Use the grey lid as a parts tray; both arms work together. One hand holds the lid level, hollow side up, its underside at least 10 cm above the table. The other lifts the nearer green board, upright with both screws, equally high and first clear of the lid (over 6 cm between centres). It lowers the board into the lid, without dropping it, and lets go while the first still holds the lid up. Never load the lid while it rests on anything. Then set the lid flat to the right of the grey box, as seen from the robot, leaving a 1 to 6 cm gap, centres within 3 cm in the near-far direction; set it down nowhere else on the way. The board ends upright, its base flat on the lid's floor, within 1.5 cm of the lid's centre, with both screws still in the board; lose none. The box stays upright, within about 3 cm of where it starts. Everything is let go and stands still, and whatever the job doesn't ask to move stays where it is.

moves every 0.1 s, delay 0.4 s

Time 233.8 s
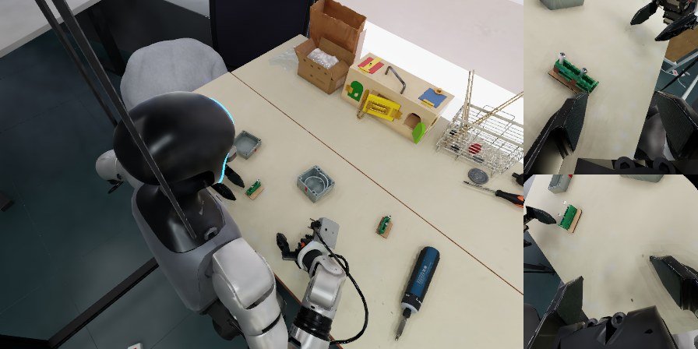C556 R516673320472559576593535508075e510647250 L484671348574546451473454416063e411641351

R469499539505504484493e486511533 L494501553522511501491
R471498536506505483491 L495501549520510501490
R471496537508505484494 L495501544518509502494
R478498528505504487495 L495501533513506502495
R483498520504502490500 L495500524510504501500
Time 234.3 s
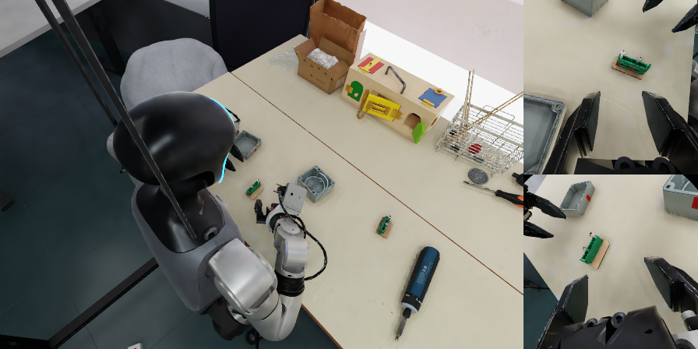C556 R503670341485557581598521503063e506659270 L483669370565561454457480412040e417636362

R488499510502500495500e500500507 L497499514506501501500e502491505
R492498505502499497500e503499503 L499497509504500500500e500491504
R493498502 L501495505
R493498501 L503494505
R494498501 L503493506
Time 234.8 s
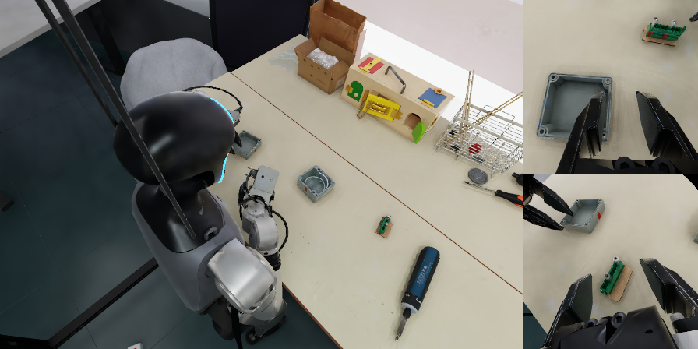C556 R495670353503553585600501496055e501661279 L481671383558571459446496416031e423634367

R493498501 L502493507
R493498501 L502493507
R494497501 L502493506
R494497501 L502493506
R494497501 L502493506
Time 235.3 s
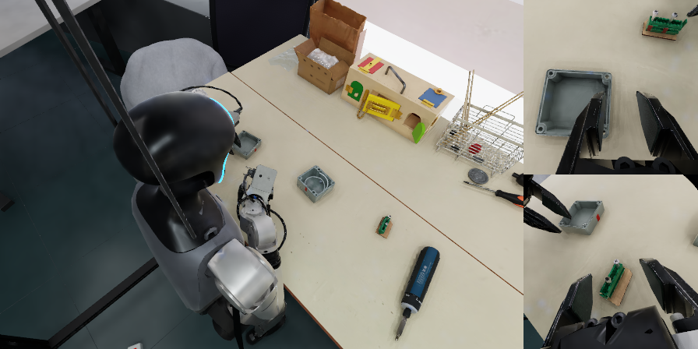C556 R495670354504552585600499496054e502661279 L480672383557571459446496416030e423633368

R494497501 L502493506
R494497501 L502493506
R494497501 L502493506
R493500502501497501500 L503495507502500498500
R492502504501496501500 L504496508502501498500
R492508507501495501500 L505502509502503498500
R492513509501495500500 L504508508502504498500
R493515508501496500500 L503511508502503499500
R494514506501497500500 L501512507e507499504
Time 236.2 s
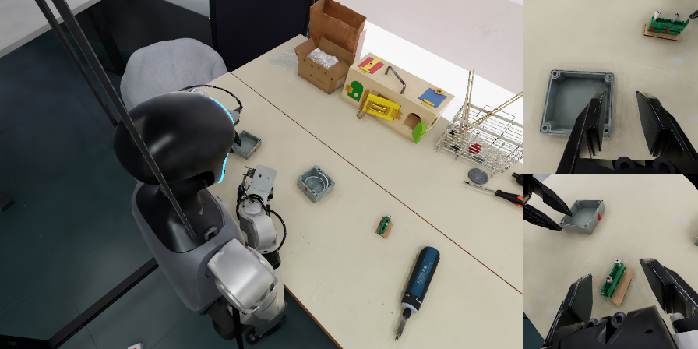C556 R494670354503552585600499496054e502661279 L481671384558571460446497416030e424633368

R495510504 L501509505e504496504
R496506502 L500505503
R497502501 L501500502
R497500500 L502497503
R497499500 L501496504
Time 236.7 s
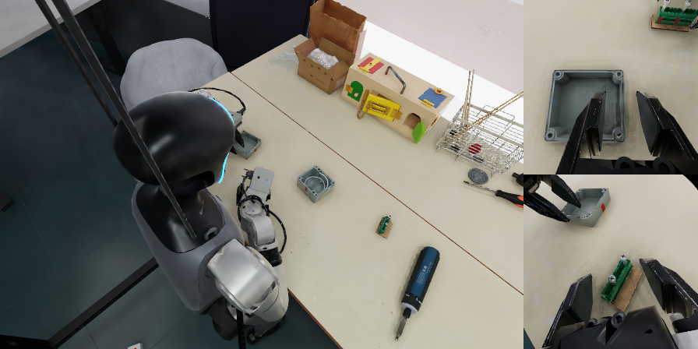C556 R493676357499552585600501501054e504661279 L482675386557571458441499419030e427635369

R497499500 L501496504
R497499500 L501496504
R497499500 L502496504
R498499500 L502496504
L501497503
L501497502
L501497502
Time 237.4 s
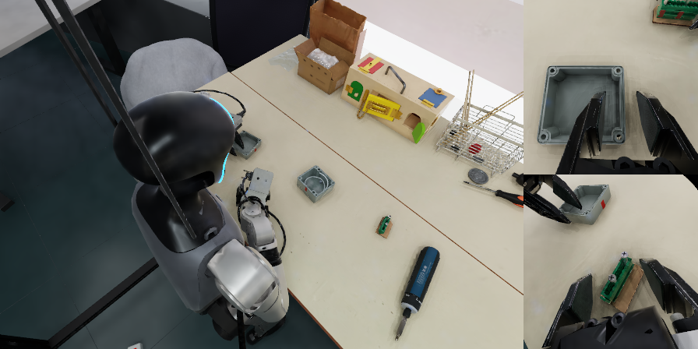C556 R492678357499552586600500501054e504660278 L482677386556571458441498419030e428634370

L501497502
L501498502
L501498502
L501498502
L501497502
L501498502
L501498502
L501498502
R500501500 L500499501
R501502500 L500500501
R502503500 L500503500
R503505500 L499505499500500500500
R503505500499501500500 L498506498
R502505500 L498506498499500501500
R501503500499501500460 L499504499500500501470e500496502
R501502500500501500460 L499503499500500501470e500496502
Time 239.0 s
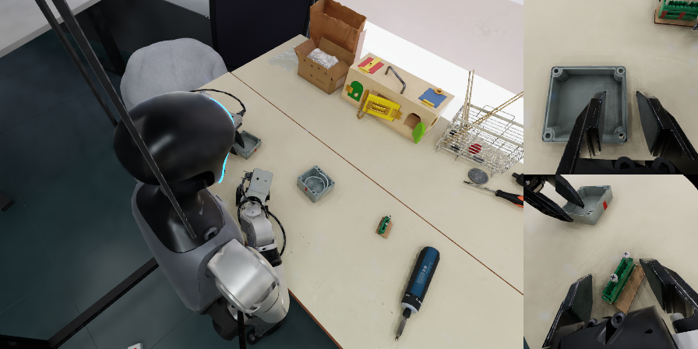C556 R492678357498551586600500502054e504660278 L482677386557571458441500419030e428634370

R501502500500501500460 L500501499499500500483
R501502500499500500478
R501503500499500499486
R501503500499500499487
R501502500499500500487
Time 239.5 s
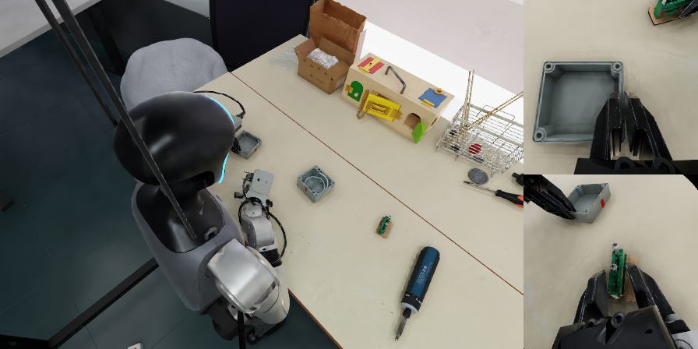C556 R493678357499551586600501501019e504660277 L481678386556571458441499419004e428634370

R501496499499497500490 L501495498
R502490498499494500490 L501490497
R506474495499485500490 L502476493500502500497
R508461492500479500490 L504463492
R514452487500475501490 L508453483501504499497
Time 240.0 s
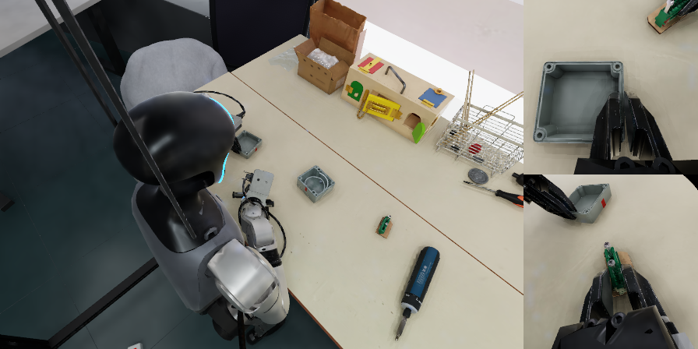C556 R493678357499551586600500502014e505660278 L482678386557571458442499419004e428633370

R517451482499475502490 L512450475500505499497
R521453480499477502490 L516455462500507498497
R522456480500480503490 L518461455500509498497e498474501
R524461481500483503490 L520469446500510498497
R527462484501485503490 L521476442500510499497
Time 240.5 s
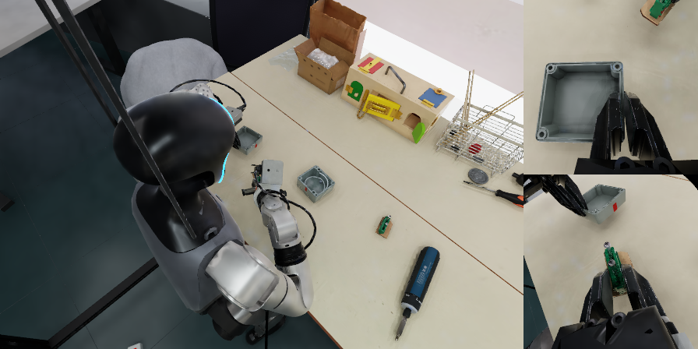C556 R497665354476551583596498528014e518654280 L483666382554572456439497421004e425626371

R526464486502487502490 L517485443499509501497
R524466487502488502490 L515489450500508502497
R520473491502492502490 L509495464499505502497
R518478495503495501490 L504499476500503503497
R512485499503499501490 L501501490
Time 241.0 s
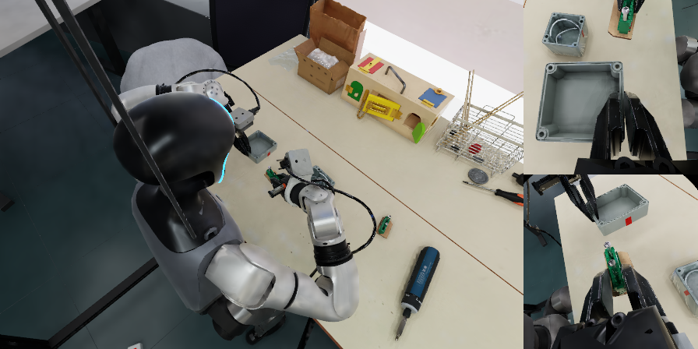C556 R506649345452553570583502556014e533638275 L492651361550570450429500429004e425618372

R510489502503501500490 L502499496
R508492503503502500490
R508492503502502499490 L502499501
R507493503502503499490 L501499501
R507493503502503499490 L502498501
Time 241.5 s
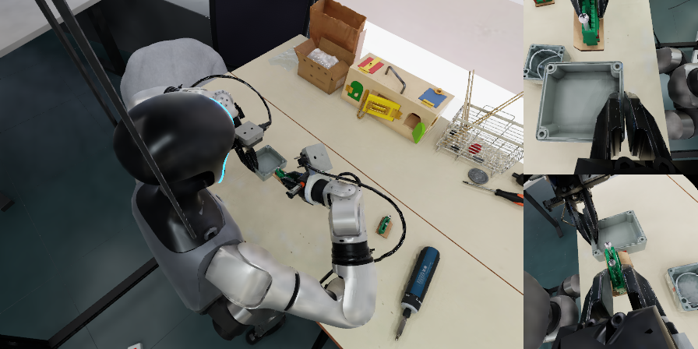C556 R511642340442551563575504566014e536631272 L495648348545571446424498435004e431620375

R507494503502503500490 L502498501
R507494503502503500490 L502498501
R507494503502503500490 L502498501
R507493503502503500490 L502498501
R507493503502503500490 L502498501
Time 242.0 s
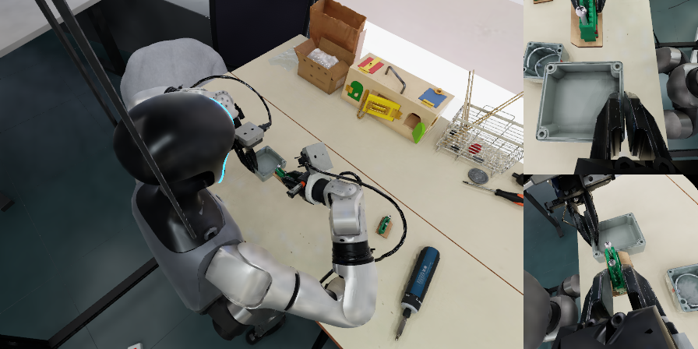C556 R511641341441551563574503567014e536631272 L495649348544571446425497434004e432620375

R507493503502503500490 L502498501
R507494503502503500490 L502498501
R507493503502503499490 L501499501
R506495502
R505495502
R505495502
R505495502
R505495502
R505495502
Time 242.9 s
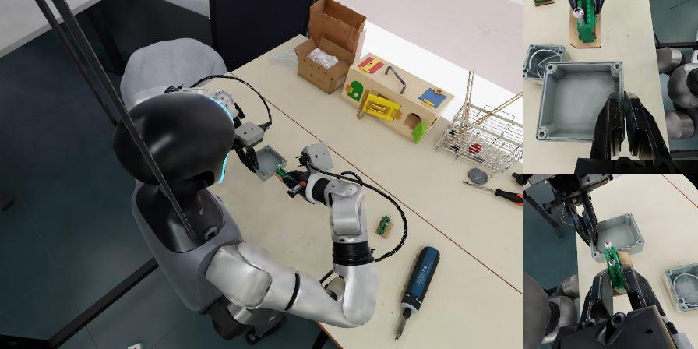C556 R512641341442551564575503566014e536631272 L495648348545571446424498435004e432620375

R505495502
R505495502
R505495502
R504496501
R502498501
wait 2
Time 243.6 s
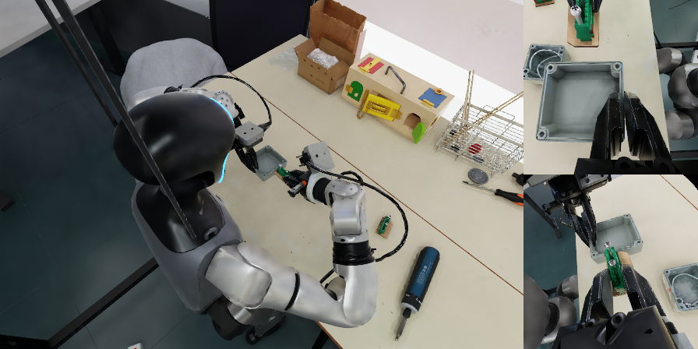C556 R512641341443551564576502565014e536630272 L495648348545571446424498435004e432620375

hold
R497499504
R493500508
R484502516500499501490
R478504522
R473504526
R474505526498499500490
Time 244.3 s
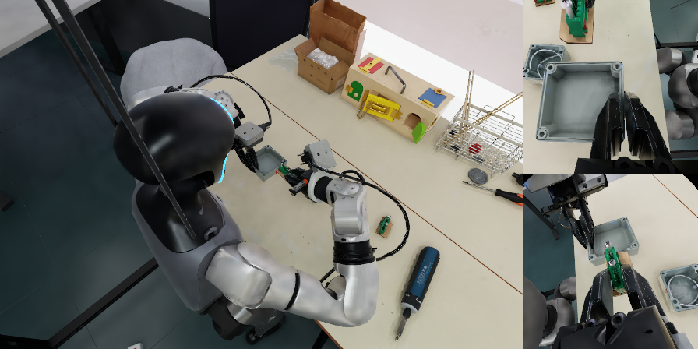C556 R513639342444550566576501564014e536630273 L495648348545571446424498435004e432620375

R481506520
R488506514
R495505507
R497503503
R499502500
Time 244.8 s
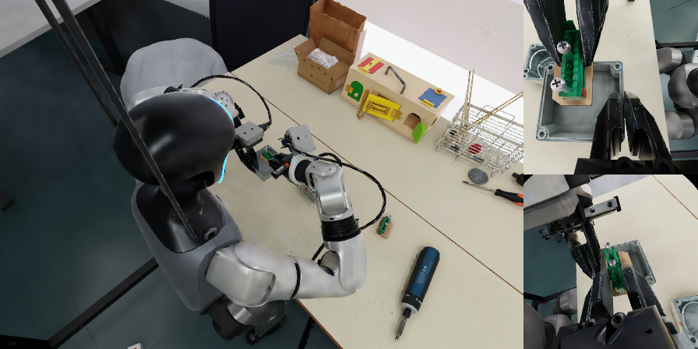C556 R503639353442549565575501566014e535632285 L495648348545571446424498435004e432620375

hold
hold
hold
hold
hold
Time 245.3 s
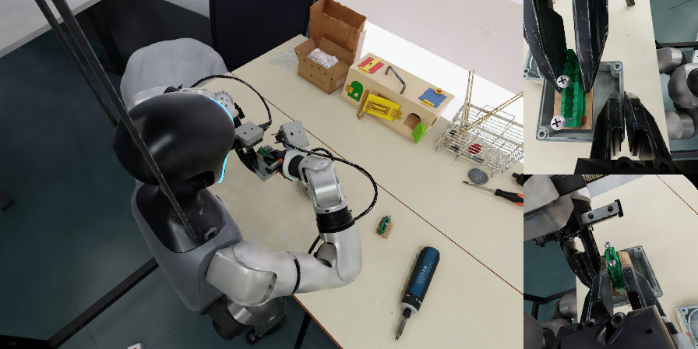C556 R501641355442550564575502566014e534633289 L495648348545571446424498435004e432620375

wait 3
R499502500
R500505500
R500510501
R500514501
R501515500
R501513500
R501508500
R502505501
R502503500500500500514
R502502500499500500509
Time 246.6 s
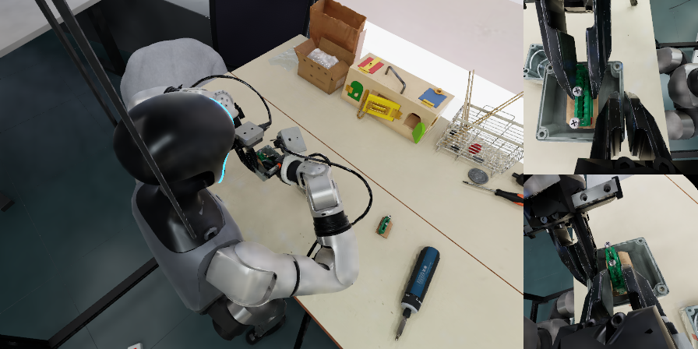C556 R500646355442550564575502566014e533635288 L495648348545571446424498435004e432620375

R502502499499500500507
R502502499
R502502499
R502502499
R504498497
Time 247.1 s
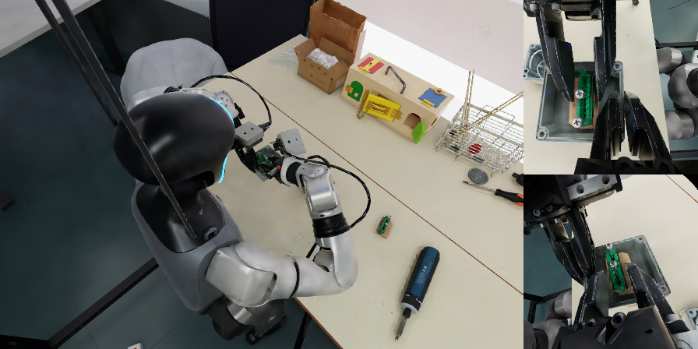C556 R500647355442550564575501567022e533636287 L495648348545571446424498435004e432620375

R506495495
R511486486
R514478477500501501500
R515479462501503501519
R515485450501506501519
R512490445501506501526 L507500497
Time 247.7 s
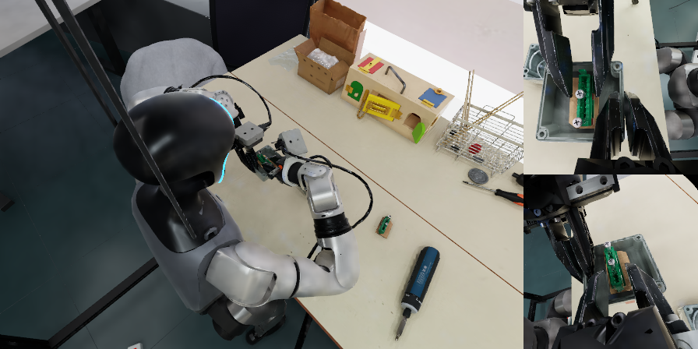C556 R502646354443551564575501566022e534635285 L495648348545571446424498435004e432620375

R510490447502505500517 L513501495500499500497
R509491453502505500520 L528503489499496500497
R509489458504504499513 L538508485499494502497
R509489464504504498517 L548509479499493503497
R510491467503504497511 L551511480500491504497
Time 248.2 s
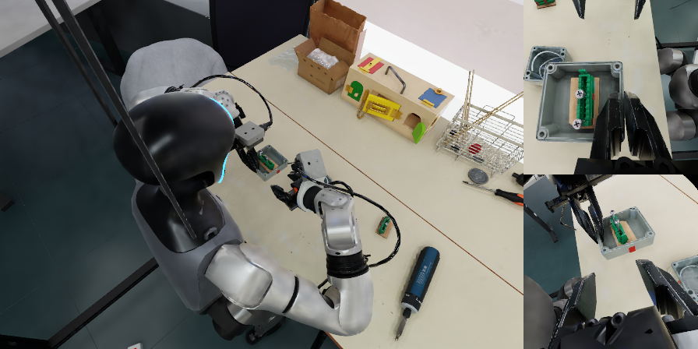C556 R509641335448551568581504559050e533633267 L497648348546571446424500435004e434621375

R510492476502503496509 L553512478500492504497
R508495483501502497505 L555511479501491504497
R505496491 L556512480502491503497
R502499496 L557513483502490502497
L553520484502492501497
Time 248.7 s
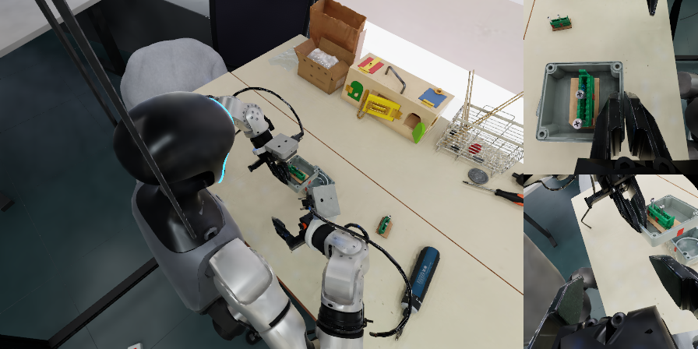C556 R512639317452549573585504553076e523631247 L517649339551569448429500430004e457627375

R500501499e498494495 L549526484502493500497
R501501499e497493495 L539534488503493500497
L532538490502494499497
L521538495502496498497
R501501499 L513538497502498498497
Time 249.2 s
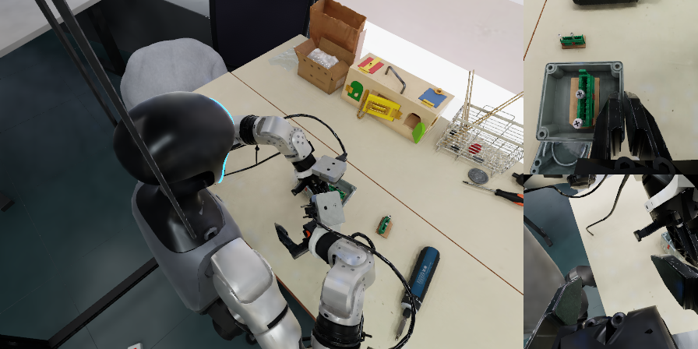C556 R514638314454549574585500552079e520631245 L541655329554571455438497422004e479629363

R501502498 L507529497503501498497
L504522495502502498497
L502515494502503498497
L501511493501503499497
L501506492501504499497
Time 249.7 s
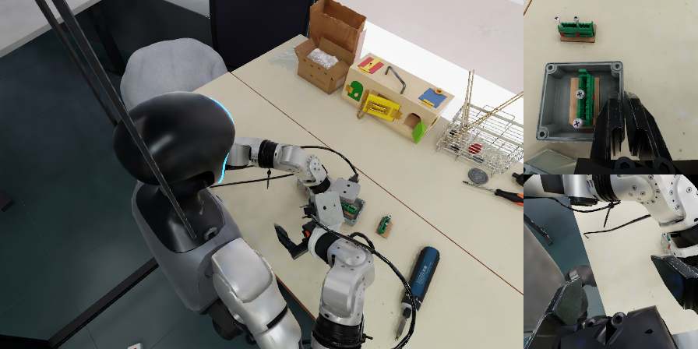C556 R514638314454550574585500553079e520630244 L551673327557572461446497416004e483635354

Re498493496 L499506493501503500497
Re499493496 L498505493
L497504492
R500498501 L496504492
L496504492
